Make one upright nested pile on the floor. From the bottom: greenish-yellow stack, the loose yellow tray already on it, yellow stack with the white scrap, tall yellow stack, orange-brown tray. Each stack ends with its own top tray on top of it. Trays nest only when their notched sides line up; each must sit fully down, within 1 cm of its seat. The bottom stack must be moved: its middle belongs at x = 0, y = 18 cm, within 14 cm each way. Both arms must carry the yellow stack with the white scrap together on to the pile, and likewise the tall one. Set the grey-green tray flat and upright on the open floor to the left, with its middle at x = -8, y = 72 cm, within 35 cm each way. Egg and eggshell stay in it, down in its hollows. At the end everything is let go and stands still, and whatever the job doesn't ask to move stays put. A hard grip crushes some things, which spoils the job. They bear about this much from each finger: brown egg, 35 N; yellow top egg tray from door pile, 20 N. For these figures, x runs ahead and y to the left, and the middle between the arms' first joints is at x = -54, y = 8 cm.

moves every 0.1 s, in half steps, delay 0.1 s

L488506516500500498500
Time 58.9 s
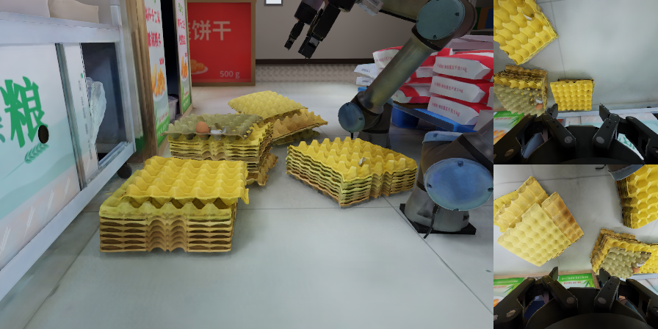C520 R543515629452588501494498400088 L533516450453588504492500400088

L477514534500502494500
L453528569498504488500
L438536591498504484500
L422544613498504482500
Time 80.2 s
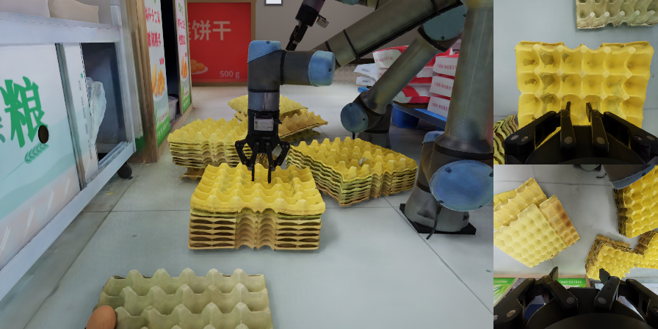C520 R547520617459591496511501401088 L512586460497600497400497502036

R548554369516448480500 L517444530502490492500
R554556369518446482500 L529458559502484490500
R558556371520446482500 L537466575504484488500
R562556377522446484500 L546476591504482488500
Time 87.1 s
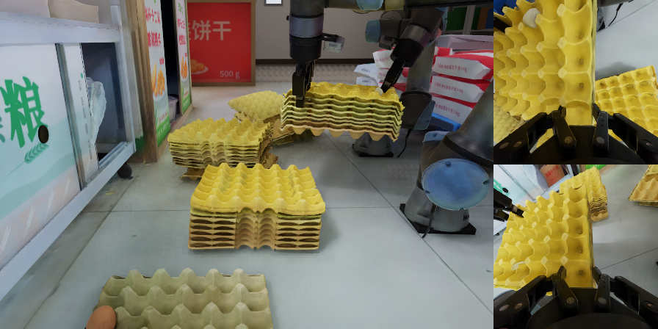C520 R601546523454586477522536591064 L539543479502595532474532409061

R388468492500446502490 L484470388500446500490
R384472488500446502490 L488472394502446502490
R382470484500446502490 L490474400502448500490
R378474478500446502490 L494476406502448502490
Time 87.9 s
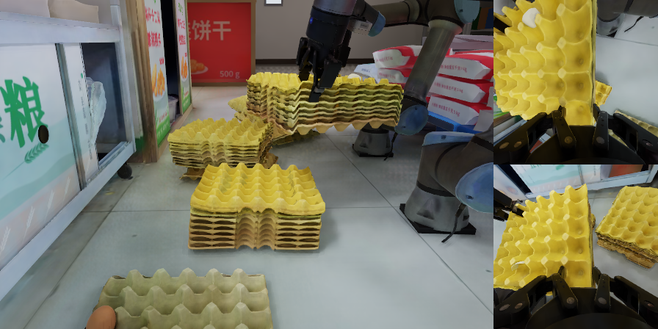C520 R556537516477585453459535584063 L536534443480594527537533413061

R361482448500446500490 L503484428502446502490
R361488442500446502490 L501490436502446500490
R361490436500446500490 L497492442500448500490
R361498430500448502490 L493500448500448500490
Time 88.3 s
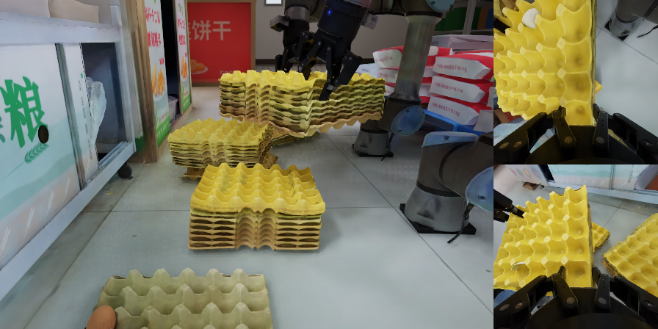C520 R530534506494586449433535565061 L536531431471594519564534431061

R361502426500448500460 L491504452500448502490
R359518421500448500460 L487520460500448502490
R359530419502448500460 L483530464500448502490
R371558430500450500490 L488558484500450500490
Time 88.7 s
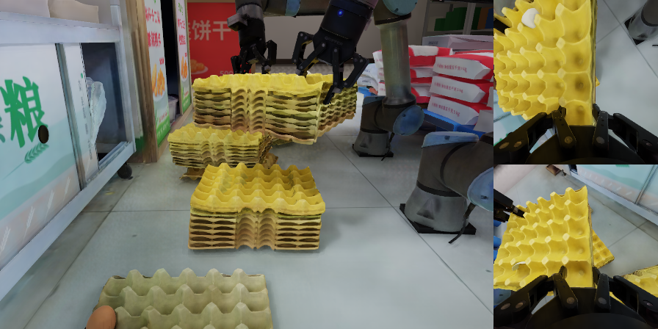C520 R503536492511586450415534540061 L533534423466594509583534456062

R385576442500452502490 L494576502500452500490
R417598465500456500490 L511598530500456500490
R438604481502458500490 L523604546500458502490
R466592499502466500490 L531594553500468502490
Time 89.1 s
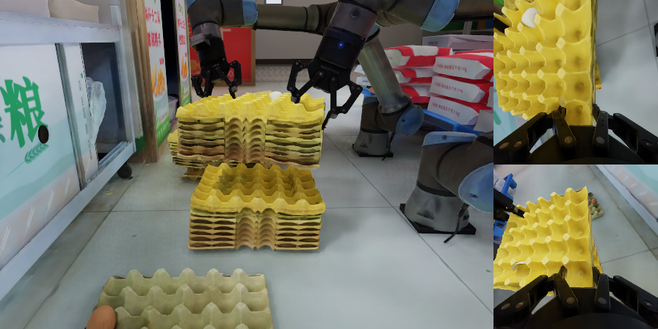C520 R486552484524586455407534514061 L534550427465594499592535481062

R478576502500474500490 L527576548500474502490
R492554506500484500490 L521550534500484500490
R496540504500488500490 L516538526500488500490
R500520504 L508518512
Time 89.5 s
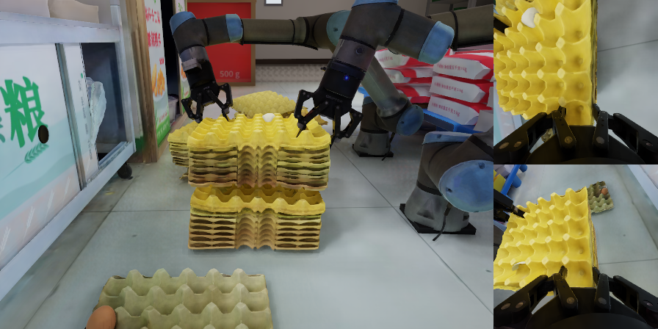C520 R483563485529586459406533502061 L539561434465593495593535493062

R500510502 L504508504
hold
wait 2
R500514498496502502490 L498510496498502502490
R500524498494502504490 L498520494494502504490
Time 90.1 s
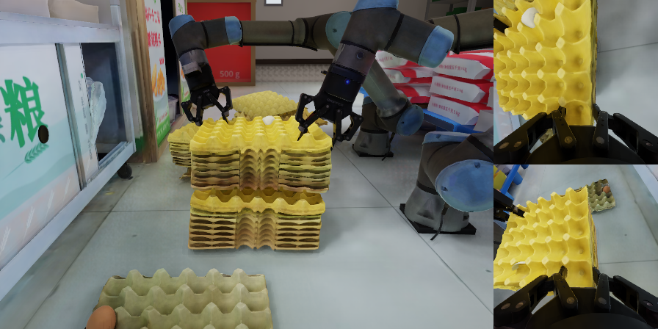C520 R483565485530586459406533501061 L539563435464593494593535494062

R500532500494502504490 L496530494494502504490
R500530500 L498532496
R500530500 L498532498
R500526498 L500530498
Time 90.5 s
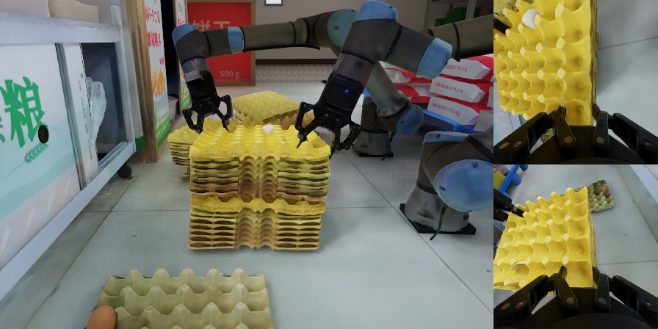C520 R483570485527586456405531501060 L539568434463592492593537492062

R502526498 L500528496
R502528498 L500528496
R502524498 L500522496
R500520498 L500518498
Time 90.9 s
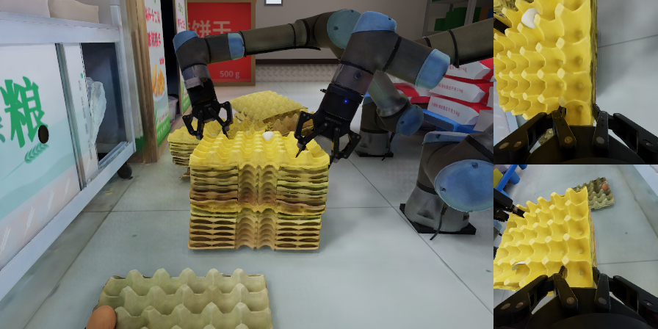C520 R483575485527586456405531501060 L538573434463592492593537492062

R502512498 L500510498
R502508498 L500506498
R502504500498500500527 L500502498498500502526
R502502500498500500527 L500500498498500502526
